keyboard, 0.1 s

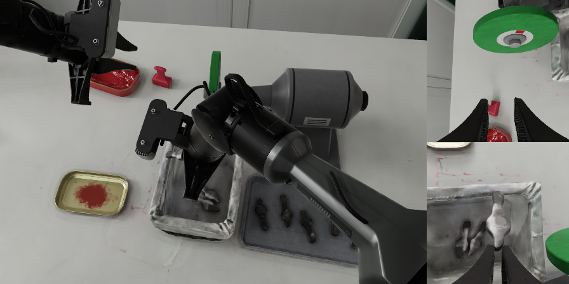R -27 567 330, -19 93 31, 26 -26 93, 6. L -133 452 435, 60 71 37, -9 52 -85, 22. Camera 724, 0 85 53, 100 0 0

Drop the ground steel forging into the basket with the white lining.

R> d3 f9 s4 e1 l1 x6 L> a1
